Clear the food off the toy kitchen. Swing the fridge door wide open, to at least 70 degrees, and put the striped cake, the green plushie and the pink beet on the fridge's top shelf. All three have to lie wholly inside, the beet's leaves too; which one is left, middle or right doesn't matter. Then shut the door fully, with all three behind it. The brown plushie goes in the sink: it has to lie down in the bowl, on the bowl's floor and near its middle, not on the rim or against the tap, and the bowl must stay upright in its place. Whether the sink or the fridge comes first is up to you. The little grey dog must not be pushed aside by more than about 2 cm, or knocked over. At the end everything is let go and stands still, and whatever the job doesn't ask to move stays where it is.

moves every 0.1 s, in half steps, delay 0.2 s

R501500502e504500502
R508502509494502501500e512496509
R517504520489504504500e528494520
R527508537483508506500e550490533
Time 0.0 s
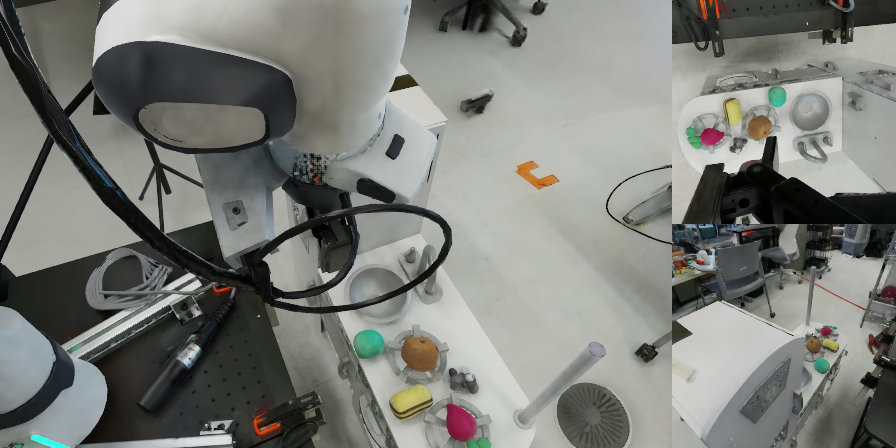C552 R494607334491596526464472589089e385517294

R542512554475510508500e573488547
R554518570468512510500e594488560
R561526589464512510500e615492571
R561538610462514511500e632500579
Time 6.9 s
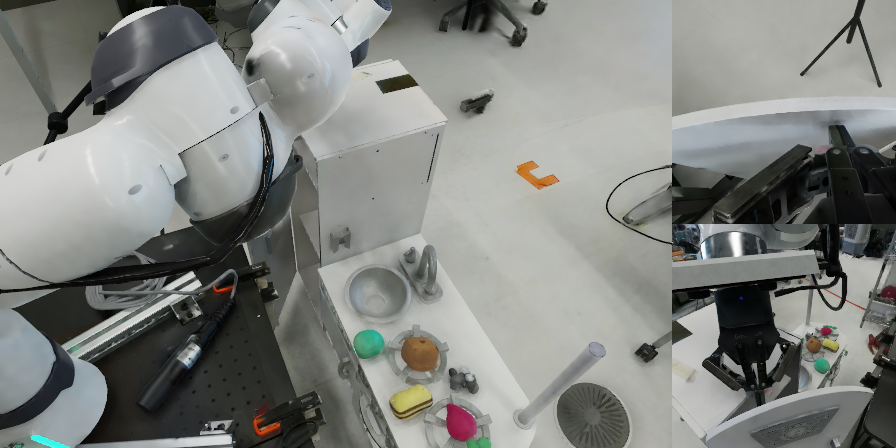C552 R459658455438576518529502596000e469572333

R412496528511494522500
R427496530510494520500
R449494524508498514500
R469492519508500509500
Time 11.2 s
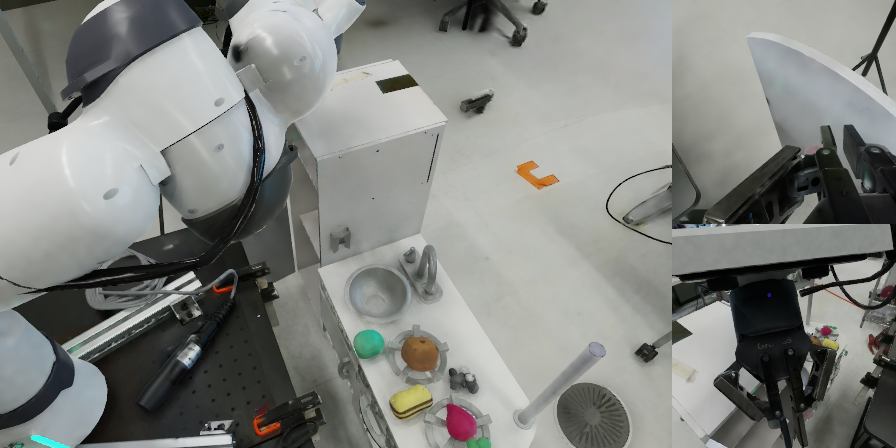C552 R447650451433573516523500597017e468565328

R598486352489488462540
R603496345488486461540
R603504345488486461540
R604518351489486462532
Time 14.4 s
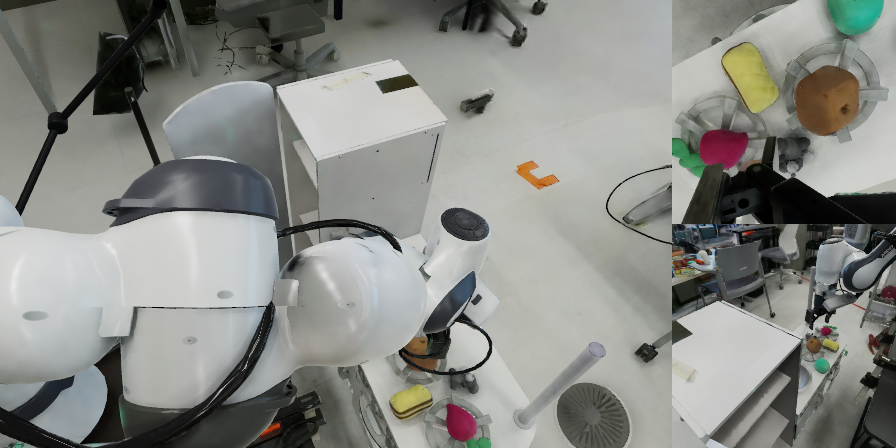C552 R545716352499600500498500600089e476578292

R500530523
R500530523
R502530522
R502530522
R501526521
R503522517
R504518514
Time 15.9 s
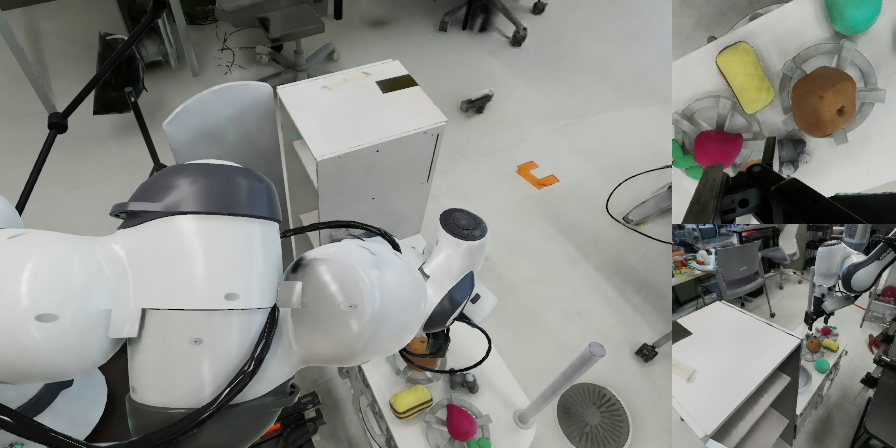C552 R545717354499600501497499600089e476579293

R501512509
R502504503
hold
hold
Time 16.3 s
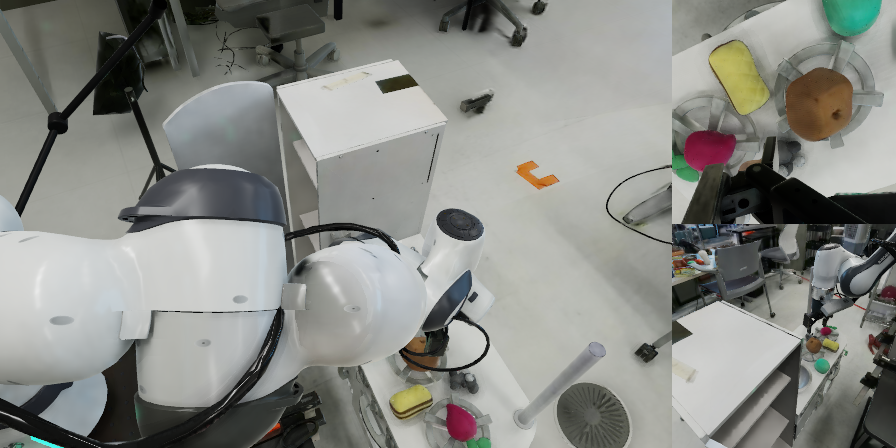C552 R545720355500600500495500600089e476581294

hold
hold
hold
hold
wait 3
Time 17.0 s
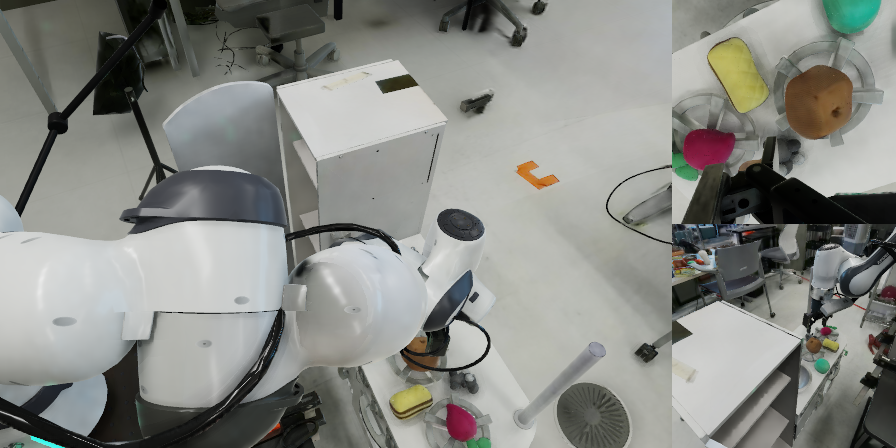C552 R545720356500600500495500600089e477582294

hold
hold
hold
R499520498
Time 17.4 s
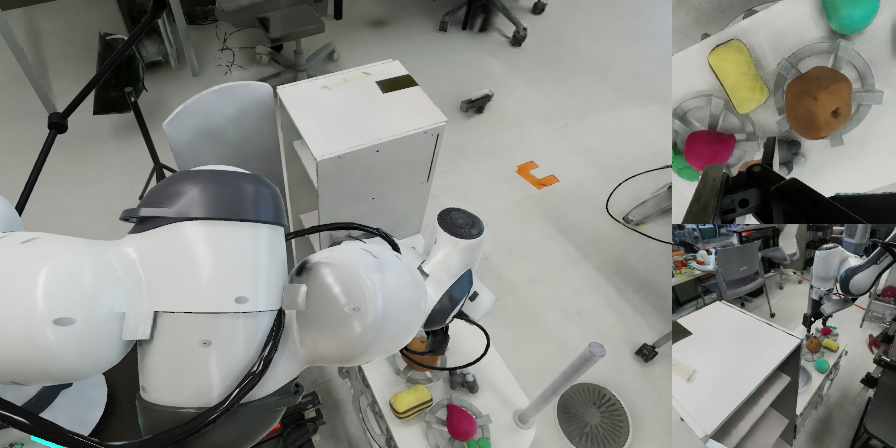C552 R545720356500600500496500600089e477582294

R499540498
R502568499
R503592498
R507580503
R510580508
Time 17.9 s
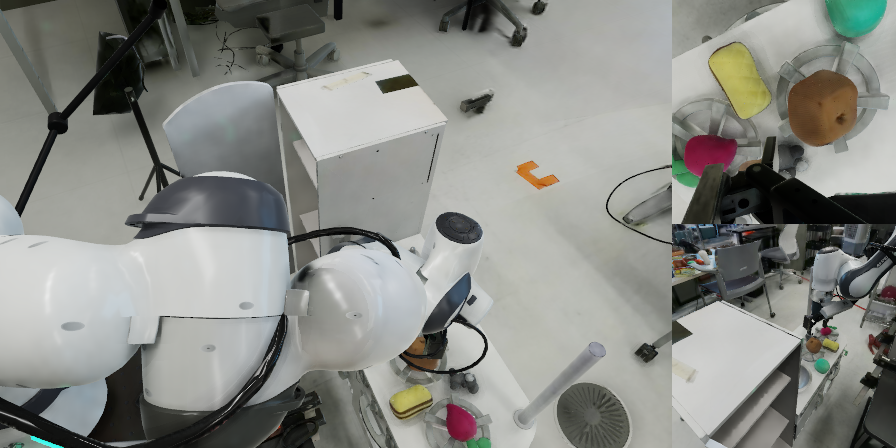C552 R544725354499600499496501600089e477585294

R513574511502498496500
R515568510504496495500
R515554510504496495500
R515548510504496495500
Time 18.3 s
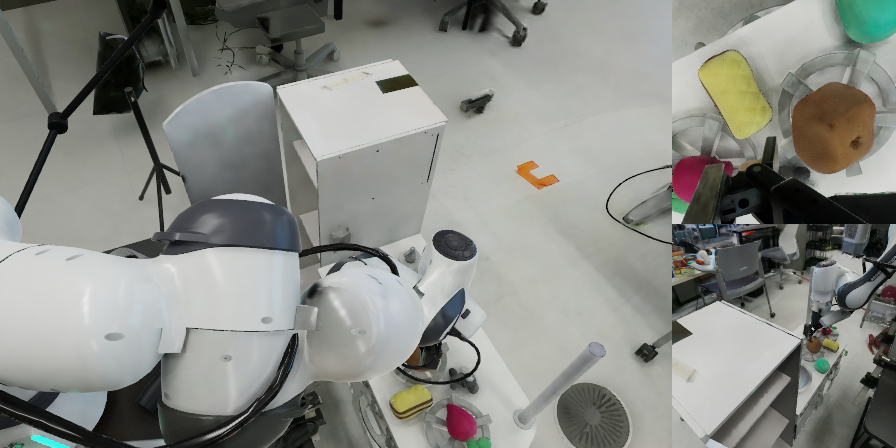C552 R544735354497600498497502600089e478593296

R514542508504496495500
R514540508504494495500
R514538508504494495500
R511536507504494495500
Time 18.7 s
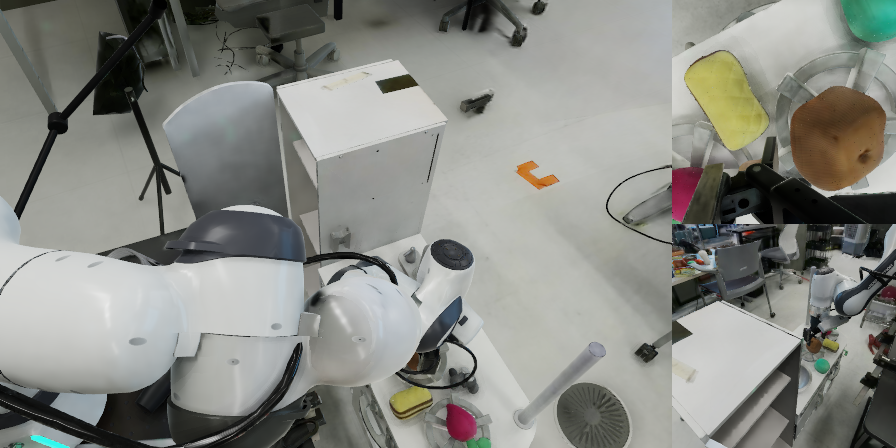C552 R544740354498600498497502600089e478598297

R511528507504494495500
R511528507504494495500
R511526507502494496500
R511526507502494496500
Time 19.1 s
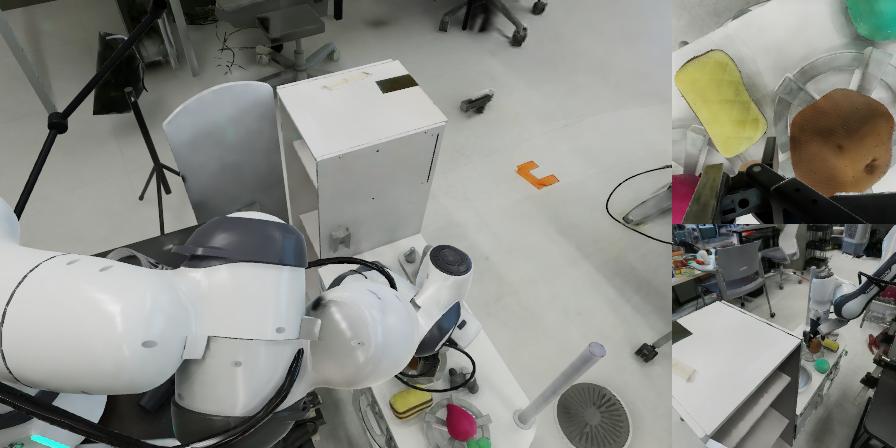C552 R544743354498600499497501600089e478601298

R510524508502494496500
R509518507502494496500
R509514507502494496500
R508512505502494496500
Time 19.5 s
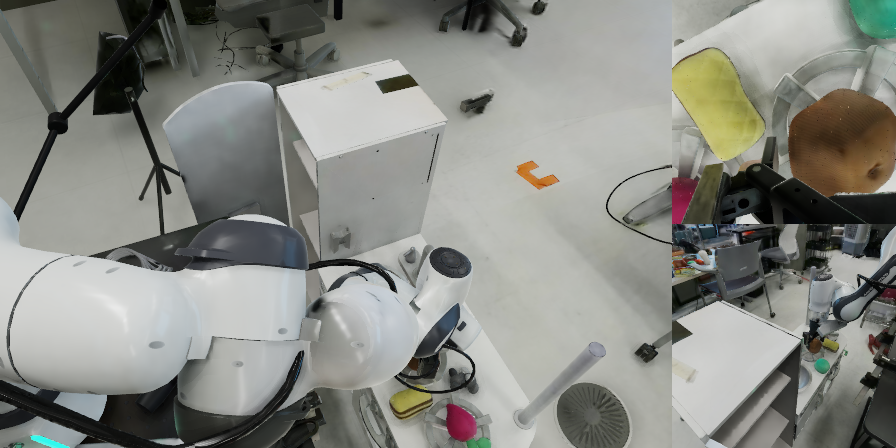C552 R545745354498600498497501600089e478602299

R508510505502494496500
R508510505502494496500
R506510506502494496500
R506510506502494496500
R505510504502494496500
R505510504502494496500
R507510503502494496500
R505510504502494496500
R506510506504494495500
R506510506504494495460
R506510506504494495460
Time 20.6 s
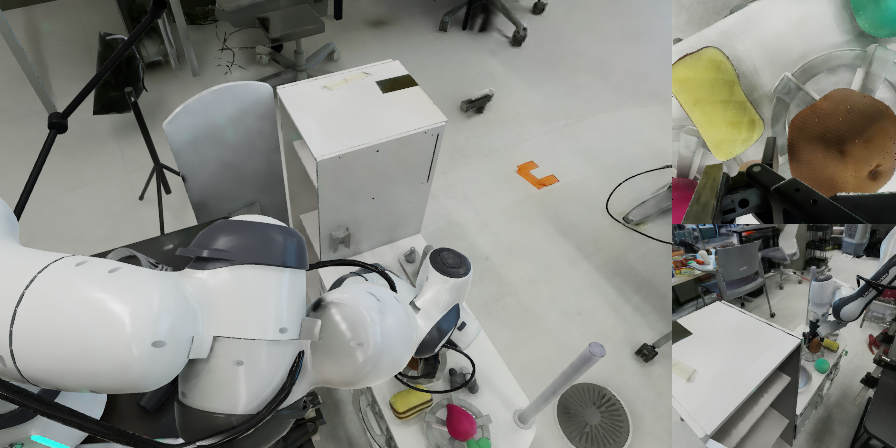C552 R545745354498600498497502600089e478603299

R505510504503494498460
R505510504503494498460
R503510505503496498460
R503510505503496498460
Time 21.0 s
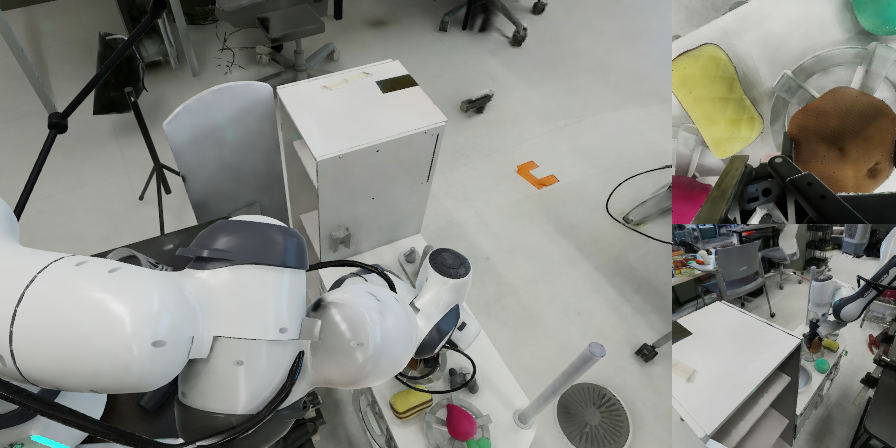C552 R545745354499600499496501600065e478603299

R503510505503498498460
R503508505502498499460
R503508505
R503508505
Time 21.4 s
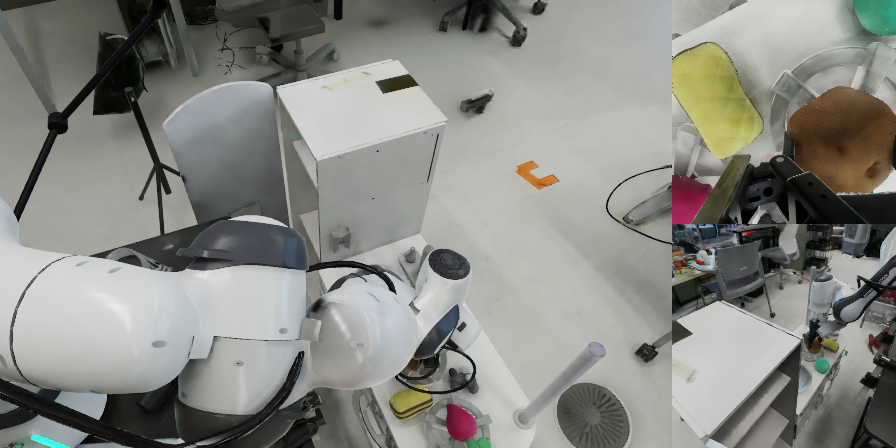C552 R545746354499600499495501600065e478603299

R502508503
R502508503
R502488503
R502470503
R500436507
R494406513
R479398531505500501490
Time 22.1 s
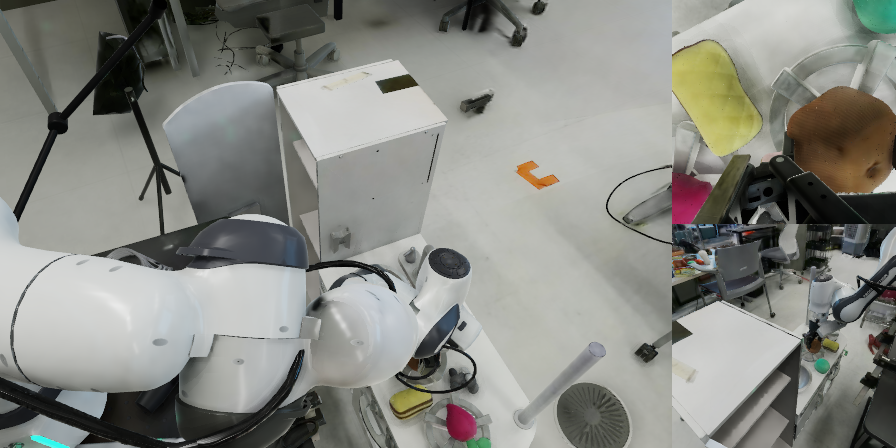C552 R546744355500600499495501600065e478601299

R462400542507504503490
R439430565508510505490
R423458586510512505490
R413482608513514506490
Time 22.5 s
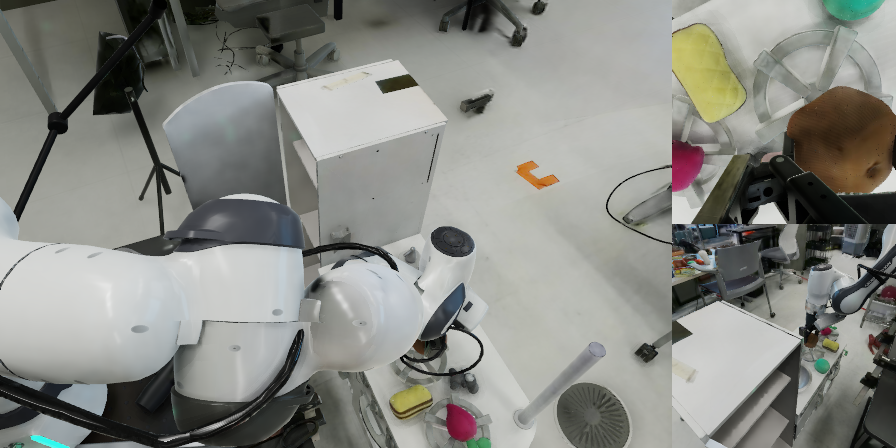C552 R547733362502600501495499600065e479595300

R414498624514516503490
R421502625514516503490
R428506620513514502490
R441508601510514501490
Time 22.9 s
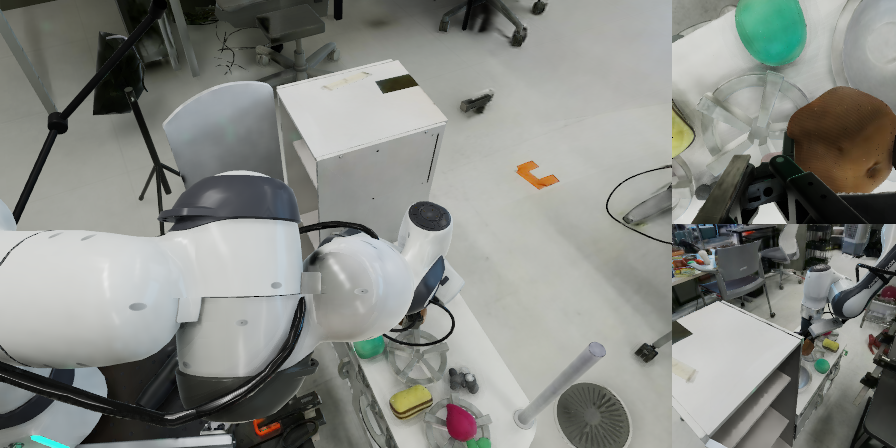C552 R536732379501600508501492600065e479592305

R453510584510512501490
R468508559507510500490
R480506540506508499490
R493504520503506498490
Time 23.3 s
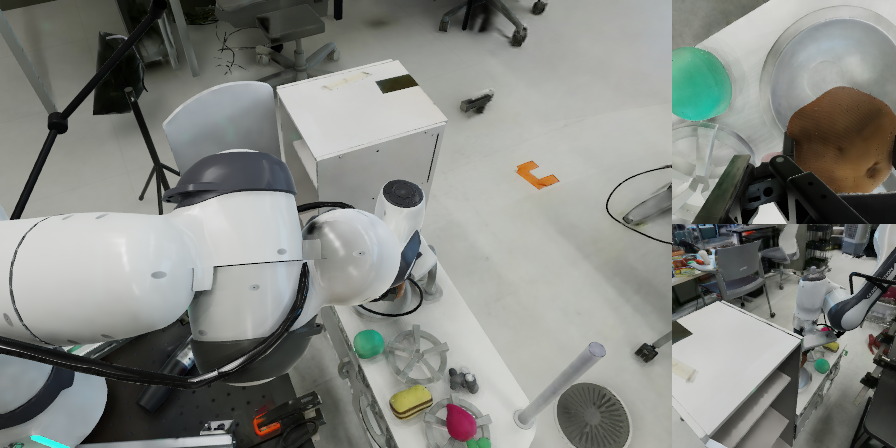C552 R527733394500599512505488599065e478594312

R501502509503506498490
R505500504
R505500501
R504500502
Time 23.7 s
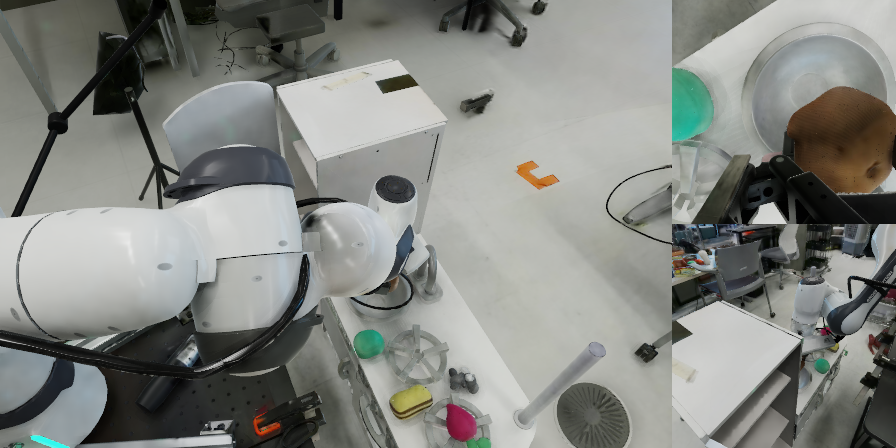C552 R526733397500599513507487599065e478594314

hold
hold
hold
hold
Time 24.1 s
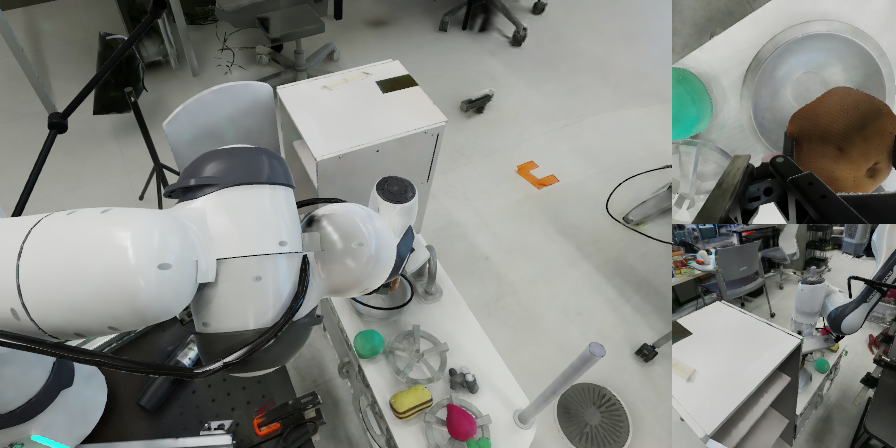C552 R526733397500599513508487599065e478594314

hold
hold
hold
hold
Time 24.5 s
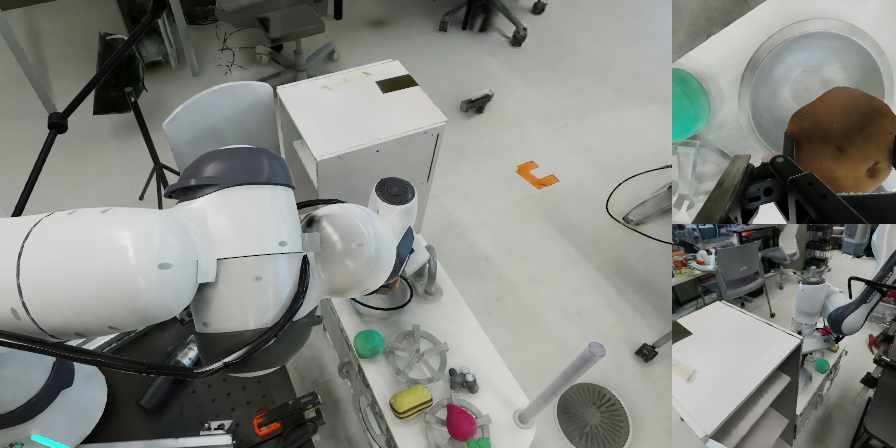C552 R526733397501599514509486599065e478595314

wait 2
R500520500
R498538501
R499568505
R499588510
R501574513
R504574514
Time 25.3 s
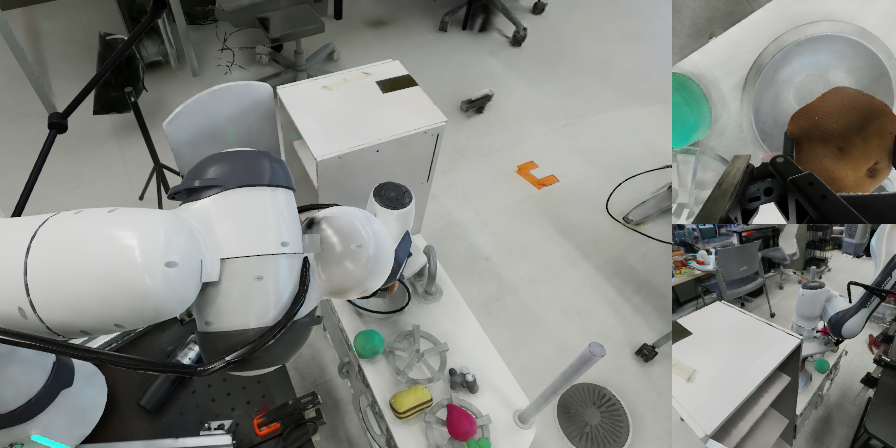C552 R525738396501599513508487599065e478597315

R508568514
R509562511
R511548510
R510542508e488538526
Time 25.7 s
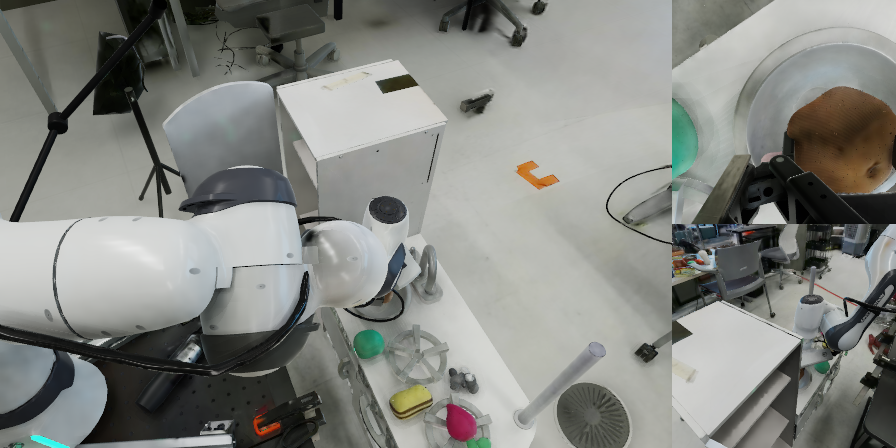C552 R524749398501599513510487599065e477606319

R510538508e489532528
R509534507
R505530509
R502528508
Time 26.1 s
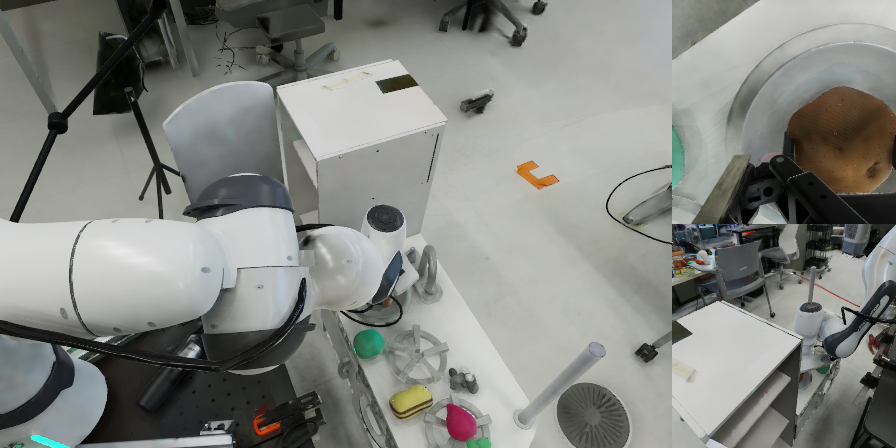C552 R525755398502599513509487599065e476611321

R503522505
R502522503
R502522503e491518520
R500522504e490516522
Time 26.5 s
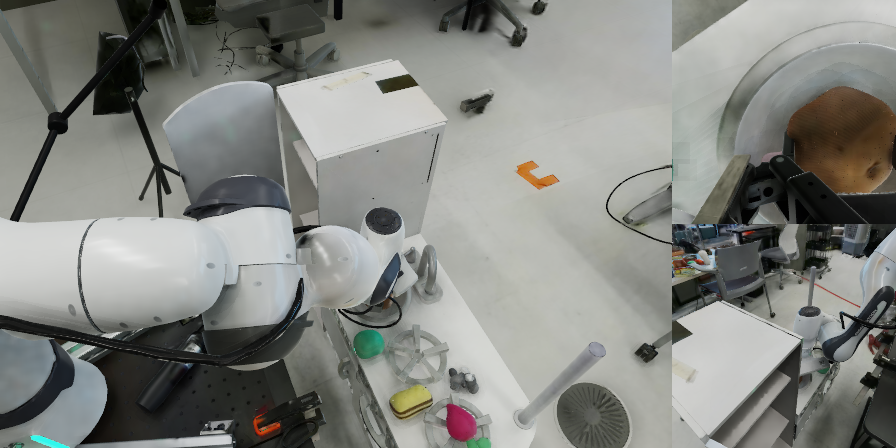C552 R525757399502599513509487599065e475614324

R501518506
R501512506
R500508504
R501508502
